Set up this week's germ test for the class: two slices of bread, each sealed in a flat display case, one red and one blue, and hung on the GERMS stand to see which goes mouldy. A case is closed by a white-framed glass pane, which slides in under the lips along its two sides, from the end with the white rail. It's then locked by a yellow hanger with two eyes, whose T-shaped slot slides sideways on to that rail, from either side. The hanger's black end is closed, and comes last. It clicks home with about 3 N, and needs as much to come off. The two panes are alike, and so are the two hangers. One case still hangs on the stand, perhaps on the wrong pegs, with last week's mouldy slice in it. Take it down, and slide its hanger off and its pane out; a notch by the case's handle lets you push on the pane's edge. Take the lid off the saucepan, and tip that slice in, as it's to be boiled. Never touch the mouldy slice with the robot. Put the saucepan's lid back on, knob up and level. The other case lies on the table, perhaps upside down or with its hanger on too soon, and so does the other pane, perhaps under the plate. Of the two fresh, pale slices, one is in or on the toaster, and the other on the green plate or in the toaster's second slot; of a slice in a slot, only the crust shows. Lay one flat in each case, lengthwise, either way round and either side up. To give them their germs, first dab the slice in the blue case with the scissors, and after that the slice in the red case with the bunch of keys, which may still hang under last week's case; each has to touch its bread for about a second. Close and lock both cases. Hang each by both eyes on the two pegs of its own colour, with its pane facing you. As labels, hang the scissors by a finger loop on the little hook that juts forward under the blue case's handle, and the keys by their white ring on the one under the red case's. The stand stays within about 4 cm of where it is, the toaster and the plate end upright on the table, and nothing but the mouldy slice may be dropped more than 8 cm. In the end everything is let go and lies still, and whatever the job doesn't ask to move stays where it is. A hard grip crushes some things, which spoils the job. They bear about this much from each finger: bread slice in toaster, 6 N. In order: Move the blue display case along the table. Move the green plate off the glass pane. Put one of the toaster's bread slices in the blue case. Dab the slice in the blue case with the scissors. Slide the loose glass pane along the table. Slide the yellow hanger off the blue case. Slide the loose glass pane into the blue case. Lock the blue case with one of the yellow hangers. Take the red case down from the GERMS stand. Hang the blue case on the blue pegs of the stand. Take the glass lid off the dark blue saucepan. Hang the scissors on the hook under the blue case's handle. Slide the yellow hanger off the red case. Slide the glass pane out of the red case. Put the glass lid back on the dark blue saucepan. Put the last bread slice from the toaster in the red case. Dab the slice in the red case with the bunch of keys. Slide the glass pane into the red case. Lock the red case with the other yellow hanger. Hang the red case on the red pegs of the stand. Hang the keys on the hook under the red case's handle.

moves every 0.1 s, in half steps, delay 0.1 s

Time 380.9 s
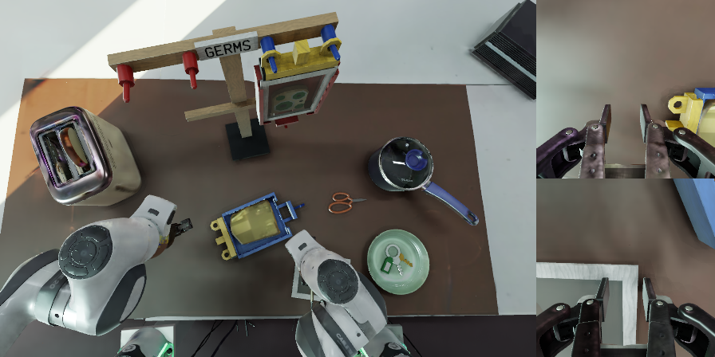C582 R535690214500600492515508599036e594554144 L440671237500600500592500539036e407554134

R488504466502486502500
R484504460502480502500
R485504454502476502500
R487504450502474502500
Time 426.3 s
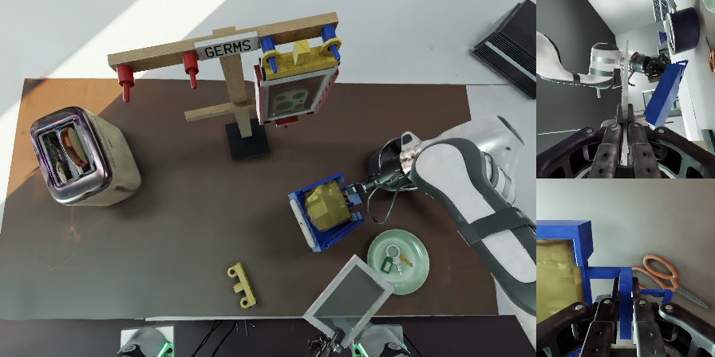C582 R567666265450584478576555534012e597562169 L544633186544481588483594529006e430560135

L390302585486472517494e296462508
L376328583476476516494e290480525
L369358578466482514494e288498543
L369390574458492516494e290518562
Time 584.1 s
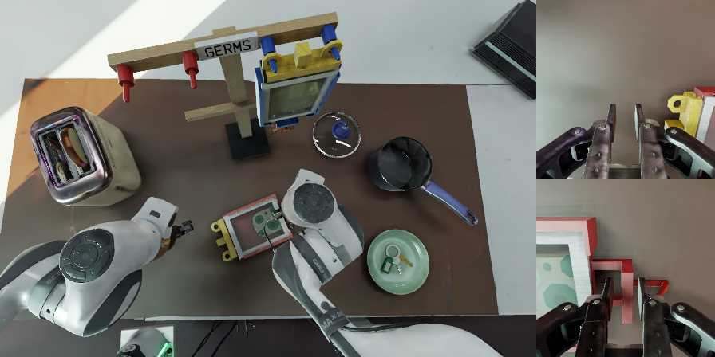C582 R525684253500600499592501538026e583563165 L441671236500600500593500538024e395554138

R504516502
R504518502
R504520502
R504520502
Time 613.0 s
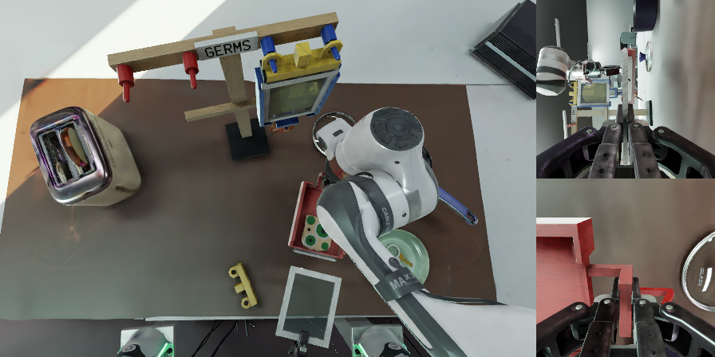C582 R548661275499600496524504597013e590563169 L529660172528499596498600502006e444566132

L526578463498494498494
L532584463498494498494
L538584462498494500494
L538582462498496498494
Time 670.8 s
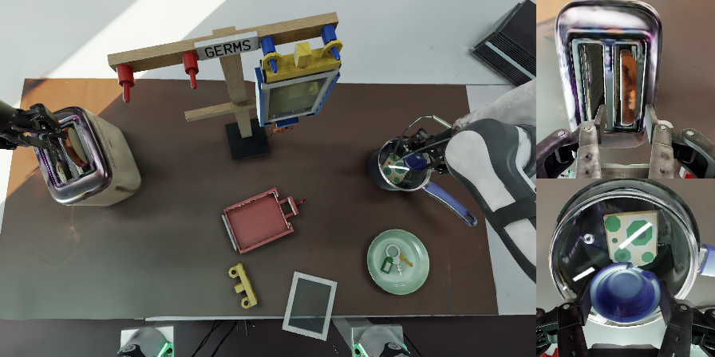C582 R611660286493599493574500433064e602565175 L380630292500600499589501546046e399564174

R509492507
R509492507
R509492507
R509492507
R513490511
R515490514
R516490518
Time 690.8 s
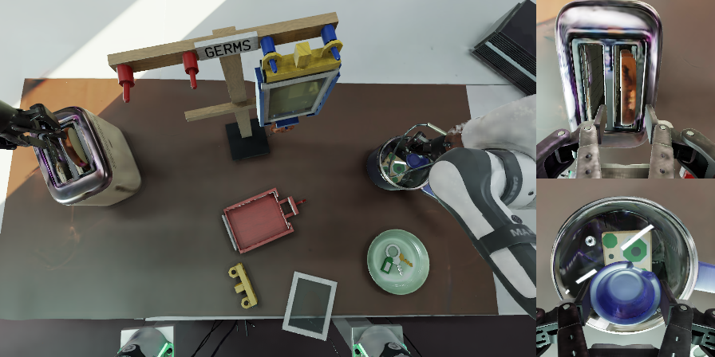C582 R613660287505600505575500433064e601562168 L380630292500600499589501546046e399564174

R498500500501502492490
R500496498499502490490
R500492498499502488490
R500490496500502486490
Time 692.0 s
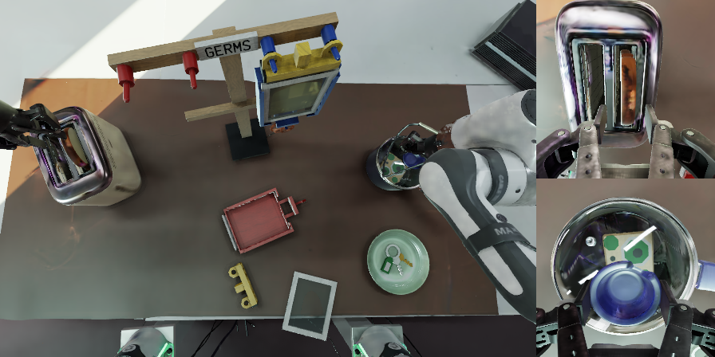C582 R611661288509600504575496434064e600562170 L380630292500600499589501546046e399564174

R511486493
R509488493
R507488495
R500492496
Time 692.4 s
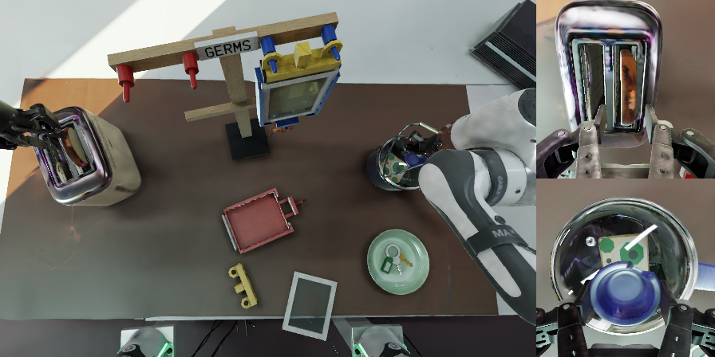C582 R613659287511599504574494433064e600562169 L380630292499600499589501546046e399564174

R496494496
R494500495
R496502496
R498504496
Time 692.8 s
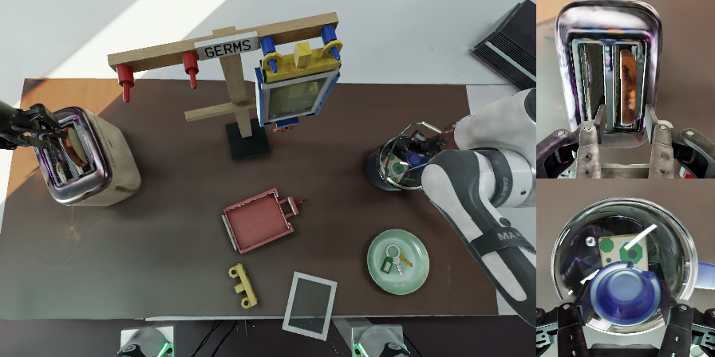C582 R613658287511599504574494433064e600562169 L380630292499600499589501546046e399564174

hold
hold
hold
hold
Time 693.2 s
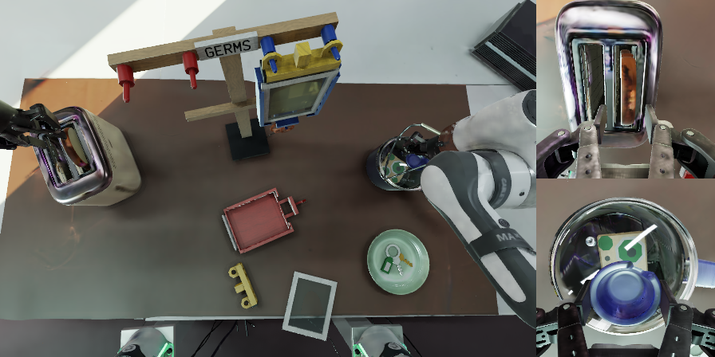C582 R612659286511599504574494433064e600561168 L380630292499600499589501546046e399564174

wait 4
R498500504
R495500506
R493502505
R489502507
R487502507
R485502508
R485502508
R485502508
R489502509
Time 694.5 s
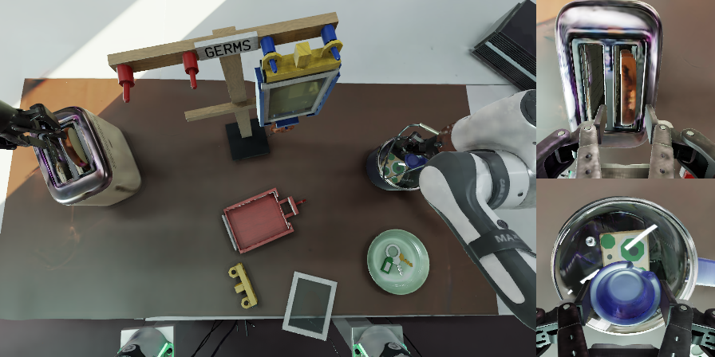C582 R611658286511599504575494434064e600561168 L380630292499600499589501546046e399564174

R491502509
R493502509
R493502509
R493502509
R493502509
R493502509
R495502508
R495502508
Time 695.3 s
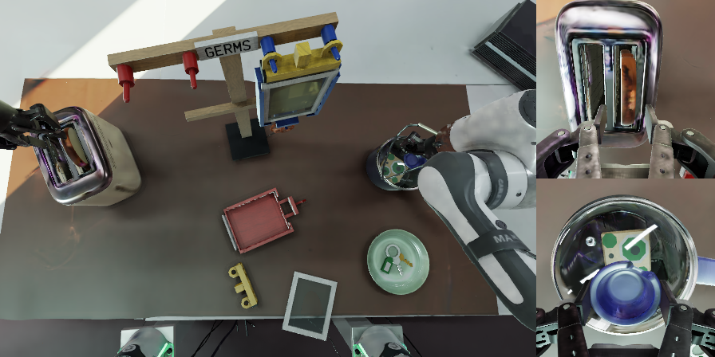C582 R611658287511599504575495434064e600561168 L380630292499600499589501546046e399564174

R495502508
R499502506
R504504504
R506504503
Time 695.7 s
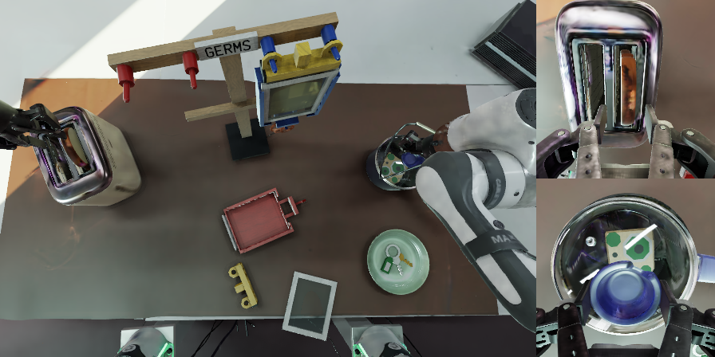C582 R609658287511599505575495434064e600562168 L380630292499600499589501546046e399564174

R506504503
R506502501
R506502499
R506502497
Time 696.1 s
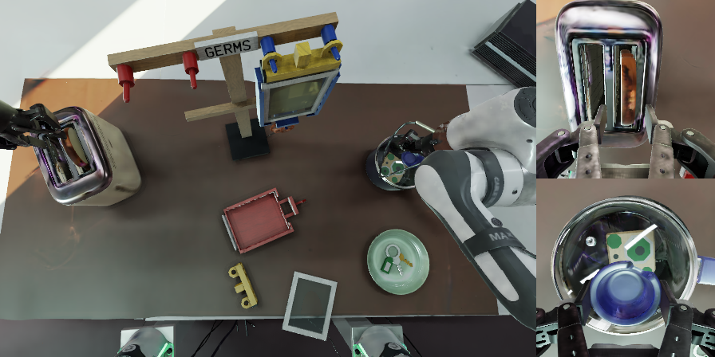C582 R609658288511599505574495433064e600562169 L380630292499600499589501546046e399564174

R504502496
R502502496
R500502496
R500502496
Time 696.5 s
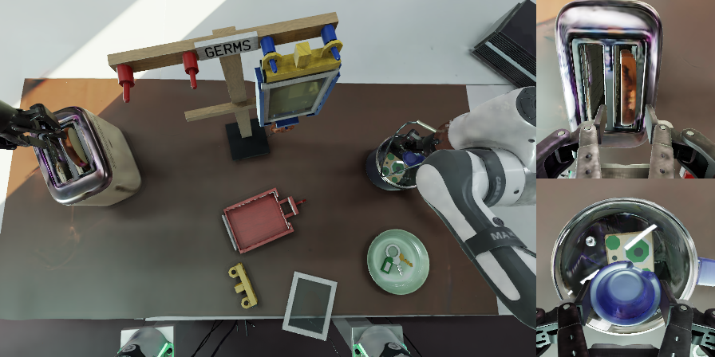C582 R610658288511599505574495433064e600562169 L380630292499600499589501546046e399564174

R498502496
R498502496
R498502496
R498502496
R498502496
R498502496
R498504496
R498506496
R499510494500500502490
R501512494
R501514492
R501516492500500504490
R501516492
R501516492
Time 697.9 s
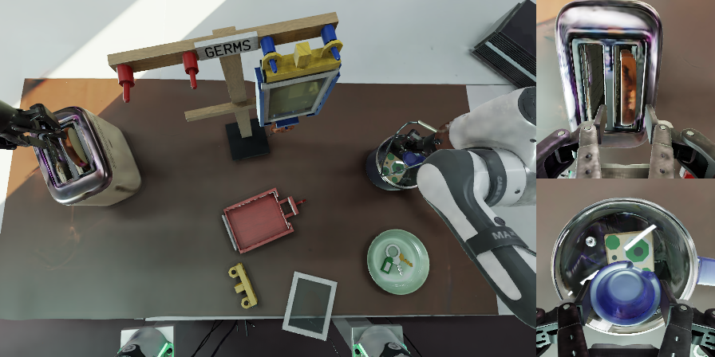C582 R610659288510599505573496432064e600562169 L380630292499600499589501546046e399564174

R499514494
R499514494
R499514494
R499514494
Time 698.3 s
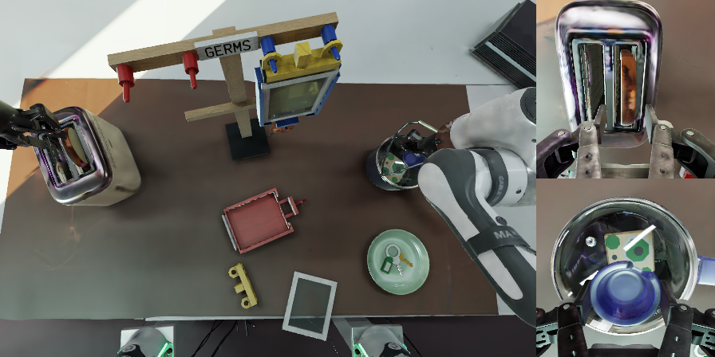C582 R610659288509599505574496432064e600562169 L380630292499600499589501546046e399564174

R499514494
R499514494
R499514494
R499512494
R499512494
R499512494
R499512494
R499512494
R499512494
R499508494
R501504494500498498490
R501500494498498496490
R501496494
R503496492
R505496490
R507496491499498494490
R507496489499498494490
R507496489499498494490
R507496489499498494490
R507496489499498494490
R507496489499498494490
R507498489499498494490
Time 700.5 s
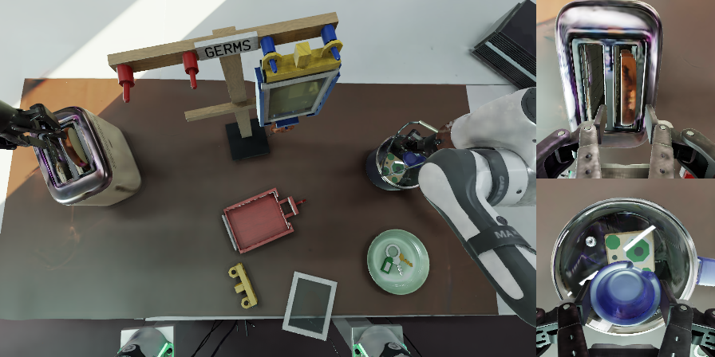C582 R610659288510599505574496433064e600562169 L380630292499600499589501546046e399564174

R507502489
R503504490
R498498498
R498496500
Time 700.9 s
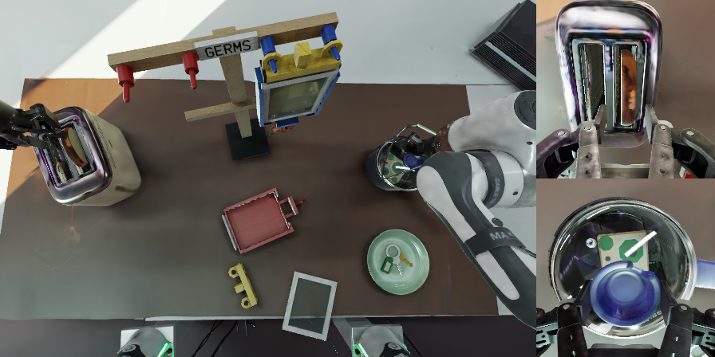C582 R612660286512599503575494434064e600562169 L380630292499600499589501546046e399564174

R498496500
R498496500
R498496500
R498496500
R498496500
R498496500
R498496500
R498496500
R498496500
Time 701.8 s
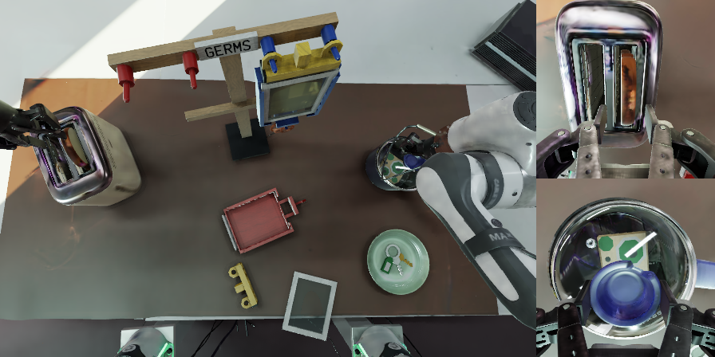C582 R612660286512599504575494434064e600562169 L380630292499600499589501546046e399564174

R498496500
R498496500
R498496500
R498496500
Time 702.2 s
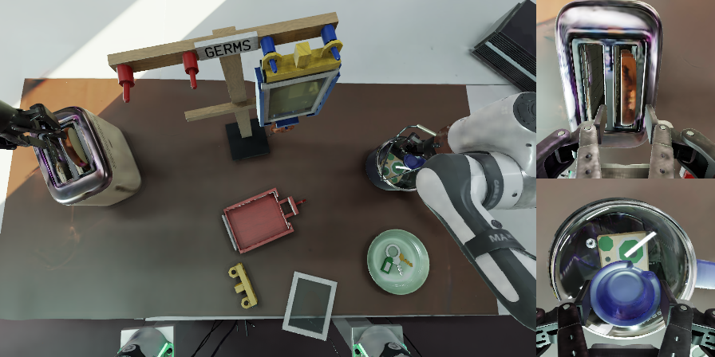C582 R612660286512599504574494433064e600562168 L380630292499600499589501546046e399564174

R498496502
R496494502
R494494501
R494494503
R492492503
R491494505
R489494505
R489494505
R489496507
R489496507
R489498507
R489498507
R489498507
R491498507
R491498507
R491498507
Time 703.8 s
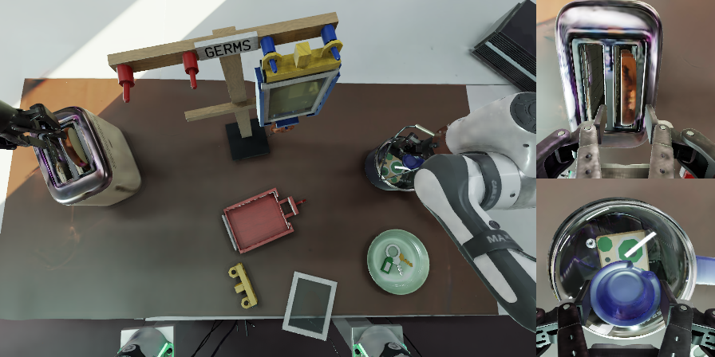C582 R611660286512599504574494433064e600562168 L380630292499600499589501546046e399564174

R493498507
R495498508
R497498508
R497498506
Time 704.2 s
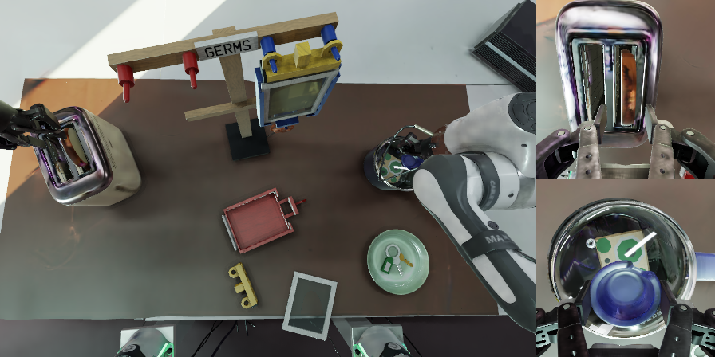C582 R610660286512599504574494433064e600562168 L380630292499600499589501546046e399564174

R499498506
R499498506
R501500506
R501500506
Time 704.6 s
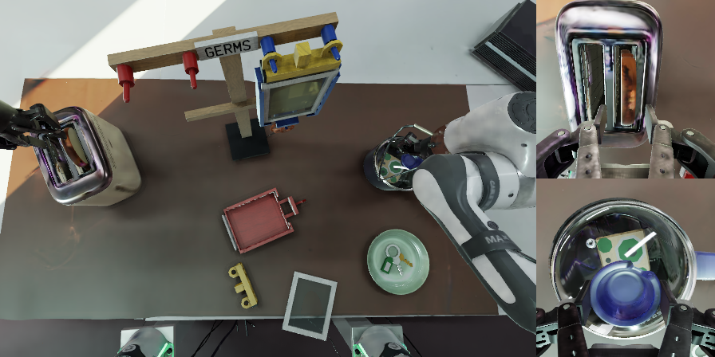C582 R610660286512599505574494433064e600562168 L380630292499600499589501546046e399564174

R501500506
R501500506
R502502504
R504502502
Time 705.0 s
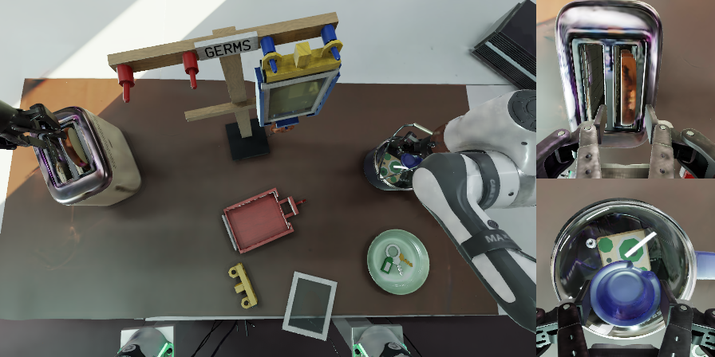C582 R609659287512599504574494433064e600562169 L380630292499600499589501546046e399564174

R504502502
R504500500
R504500500
R504500500
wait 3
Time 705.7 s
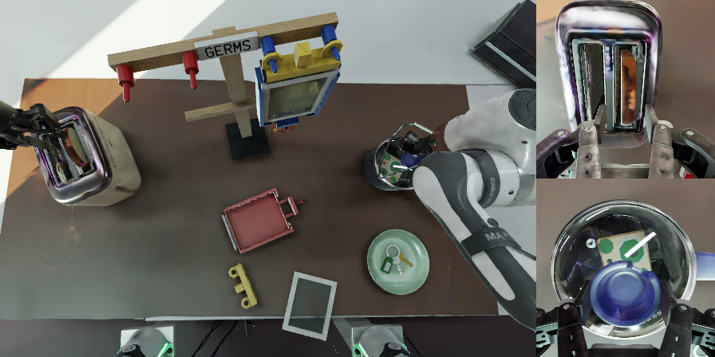C582 R610660287512599504574494433064e600562169 L380630292499600499589501546046e399564174

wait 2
R500500500500500500514
R500500500500500500512
R500500500500500500512
R500500500500500500506
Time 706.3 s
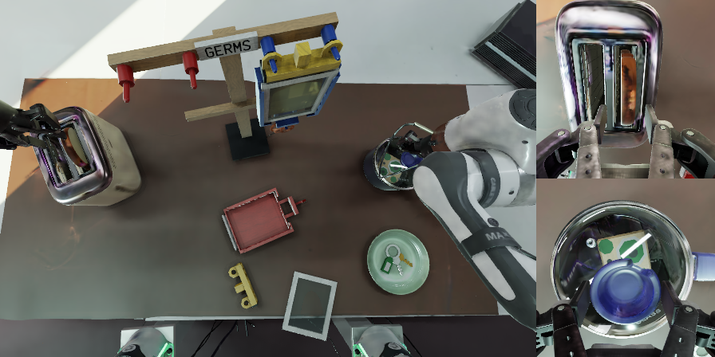C582 R610659288512599505574494433076e600562169 L380630292499600499589501546046e399564174

R500504496
R501506494
R501506494
R501506494
R500506496
R500506496
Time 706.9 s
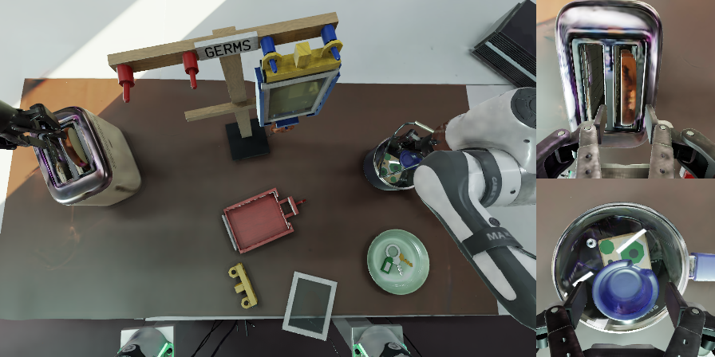C582 R610659288512599504574494433076e600562169 L380630292499600499589501546046e399564174

R500504496
hold
hold
hold
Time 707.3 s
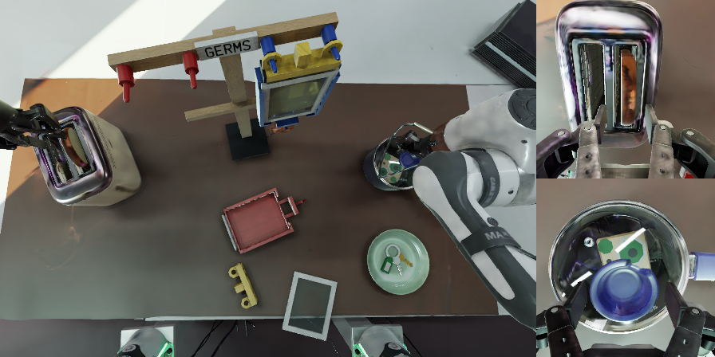C582 R610660287512599504574494433076e600562169 L380630292499600499589501546046e399564174

hold
R500498500502500500506
R500498500502498500506
R500498500502498500506
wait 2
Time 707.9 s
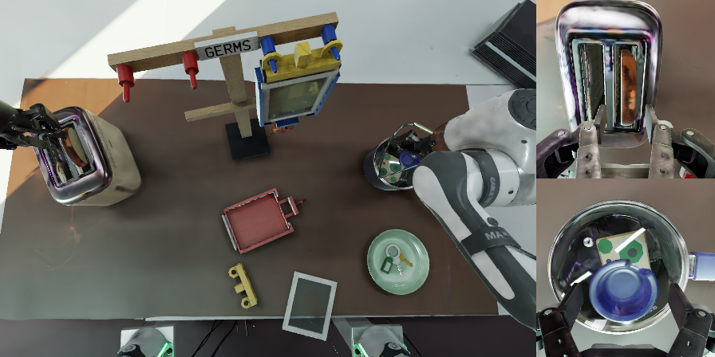C582 R610660287512599504574494433082e600562169 L380630292499600499589501546046e399564174

hold
hold
hold
hold
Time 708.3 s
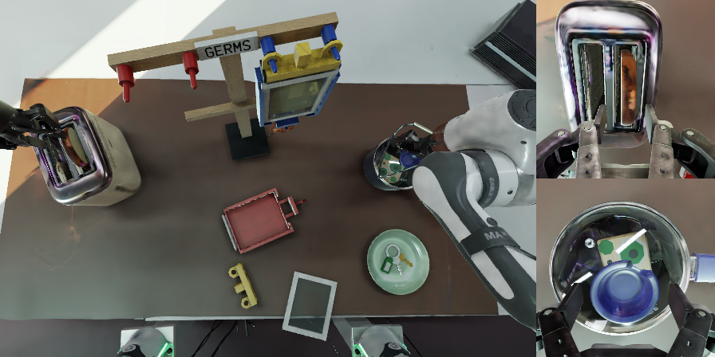C582 R610660288512599505574494433082e600562169 L380630292499600499589501546046e399564174

R500496498
R500476498
R500454498
R499432492
R499418488496498500500
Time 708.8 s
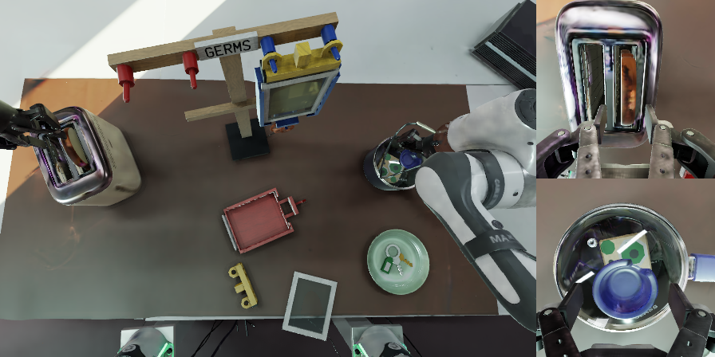C582 R610657288512599506575495434082e600561168 L380630292499600499589501546046e399564174

R496434459494484501500
R493456433492472501500
R493480433492474501500
R491500417492472501500
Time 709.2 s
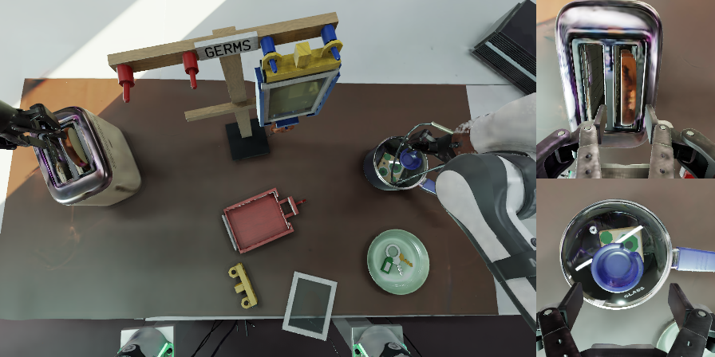C582 R610648283510599506580496440082e602558162 L380630292499600499589501546046e399564174

R488508406492466501500
R487510412494468501500
R488510410496466502500
R488510406496464502500
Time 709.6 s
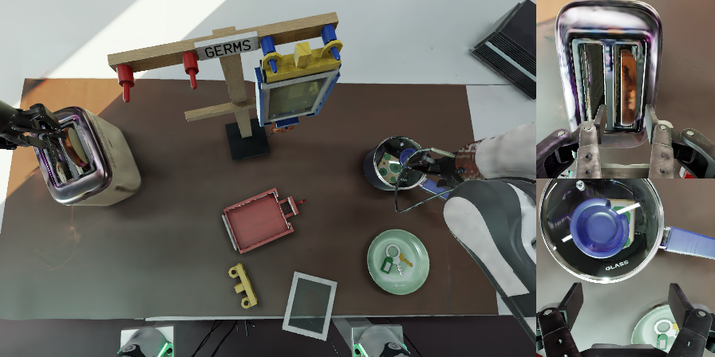C582 R609649271506600503589496454082e604555152 L380630292499600499589501546046e399564174

R491508419498468500500
R491510415498466500500
R491514413498462500500
R495514421498466498500
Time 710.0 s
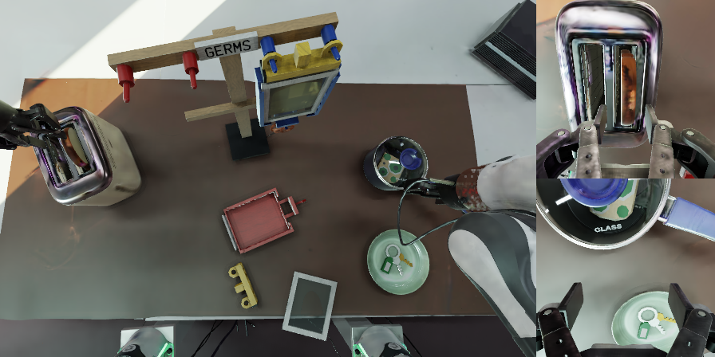C582 R607651259503600501595498470082e606553142 L380630292499600499589501546046e399564174

R497520419498466498500
R501524418498464498500
R502526422498466498500
R506532422500466498500
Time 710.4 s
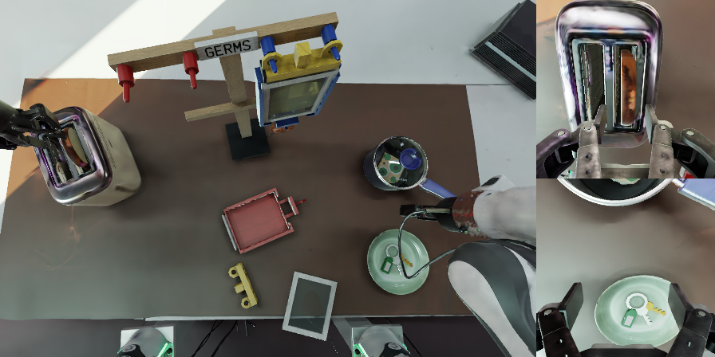C582 R606655246500600499599500488082e609553132 L380630292499600499589501546046e399564174

R508538422500466498500
R510542423500464498500
R510546423500466498500
R510544431500468498500
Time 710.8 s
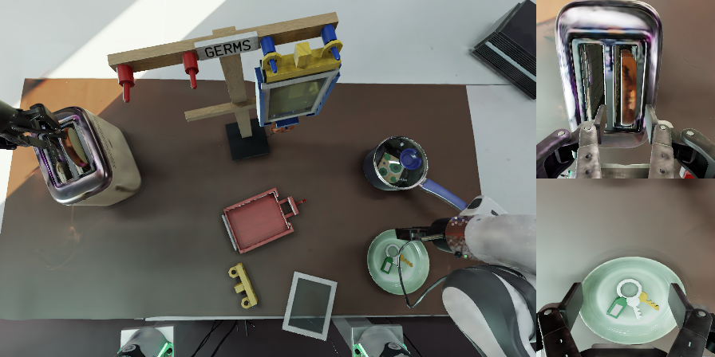C582 R606664233498600497600502507082e612553124 L380630292499600499589501546046e399564174

R511538439500472498500
R509528451500476498500
R509514469502482496500
R509508477502486496500
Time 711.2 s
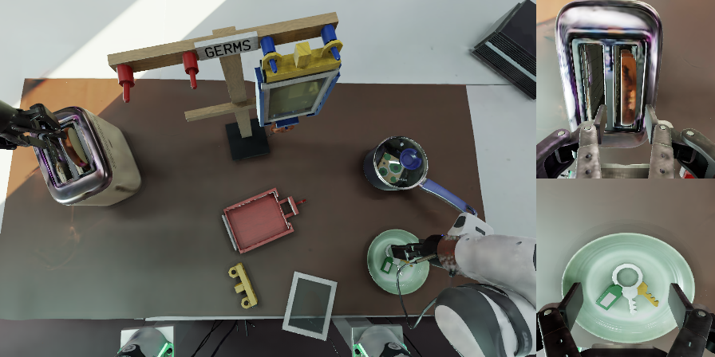C582 R606671224497600495598504519082e613554119 L380630292499600499589501546046e399564174

R510506483502488496500
R510504485502488496500
R511502487502490496500
R511500489502490496500
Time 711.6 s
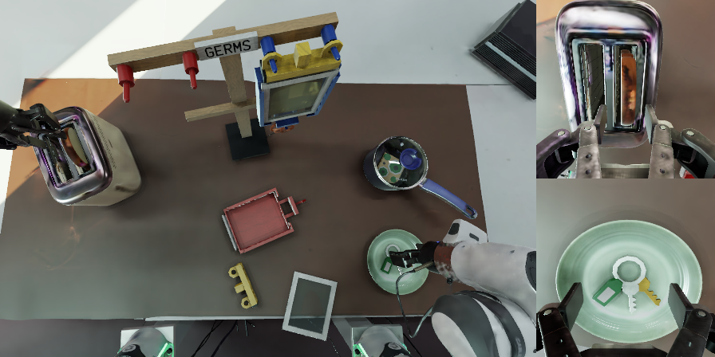C582 R606674220497600494597504524082e614555117 L380630292499600499589501546046e399564174

R511498491502490496500
R511498493502492496500
R509498493504492496500
R510494497504494496500
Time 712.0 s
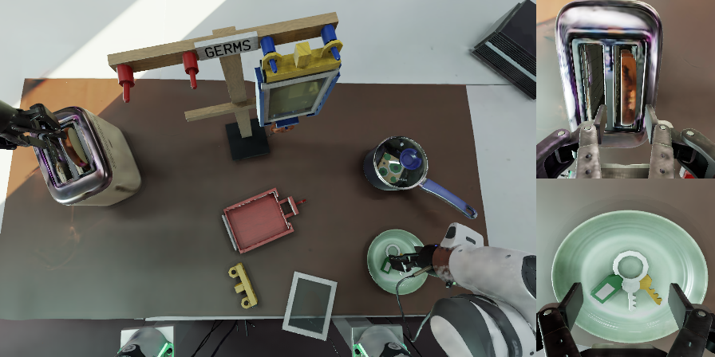C582 R607676218497600494596505528082e615555116 L380630292499600499589501546046e399564174

R510492501505496494500
R510488505503496494500
R509486507503498494500
R509486507
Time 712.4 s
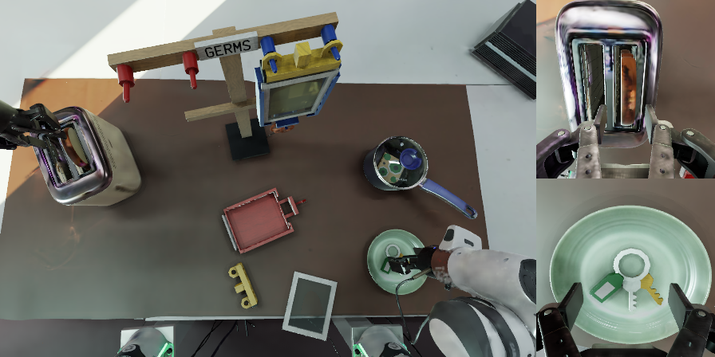C582 R606677217497600494595505530082e615555115 L380630292499600499589501546046e399564174

R511486507
R509486507
R506488505
R502492504
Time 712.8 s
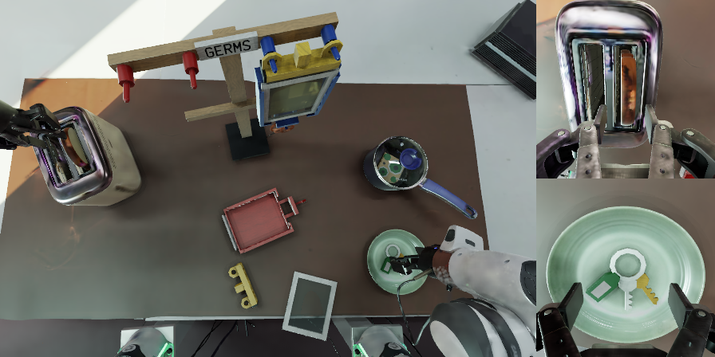C582 R608676217498600495595503532082e616555114 L380630292499600499589501546046e399564174

R502494502
hold
hold
hold
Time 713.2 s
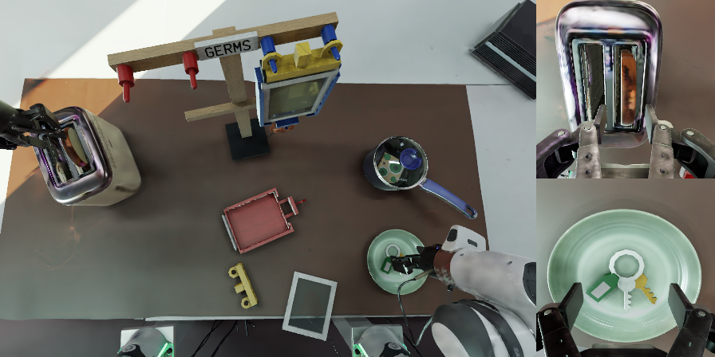C582 R608675218499600496595502531082e616555113 L380630292499600499589501546046e399564174

hold
hold
hold
hold
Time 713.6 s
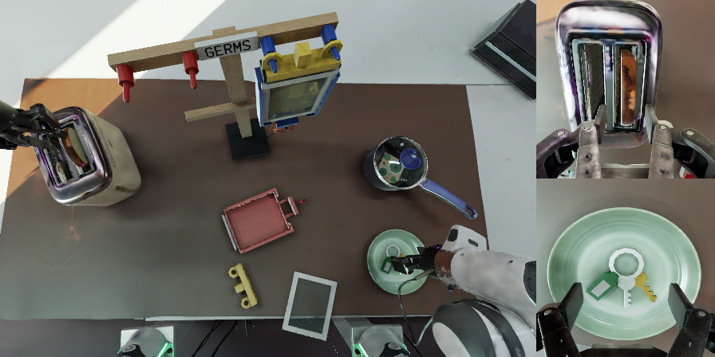C582 R608674218499600495595502530082e616555113 L380630292499600499589501546046e399564174

L500516500
L500534498
L500532498
L500538496
L501538494
L501528494
